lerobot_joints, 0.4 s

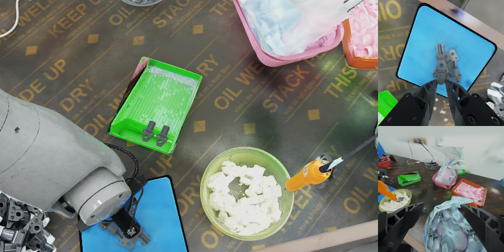R joints -146 -45 171 -101 33 26 79, 257 -508 298, 71 40 -58, 51 -86 3, 79. L joints 147 84 -112 -130 -39 18 -14, 221 110 52, -1 1 -100, -55 84 1, 15. Camera 92 -20 824, 37 -3 -93, -9 -100 0
{"right_j1.pos": -146.4, "right_j2.pos": -44.7, "right_j3.pos": 170.9, "right_j4.pos": -100.8, "right_j5.pos": 33.4, "right_j6.pos": 25.8, "right_j7.pos": 79.3, "right_grip.pos": 100, "left_j1.pos": 146.7, "left_j2.pos": 83.9, "left_j3.pos": -111.8, "left_j4.pos": -130.0, "left_j5.pos": -39.1, "left_j6.pos": 17.9, "left_j7.pos": -14.2, "left_grip.pos": 19}

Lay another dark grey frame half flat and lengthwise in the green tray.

{"right_j1.pos": -146.4, "right_j2.pos": -44.7, "right_j3.pos": 170.9, "right_j4.pos": -100.8, "right_j5.pos": 33.4, "right_j6.pos": 25.8, "right_j7.pos": 79.3, "right_grip.pos": 100, "left_j1.pos": 140.8, "left_j2.pos": 80.4, "left_j3.pos": -113.9, "left_j4.pos": -129.4, "left_j5.pos": -38.3, "left_j6.pos": 14.1, "left_j7.pos": -20.6, "left_grip.pos": 8}
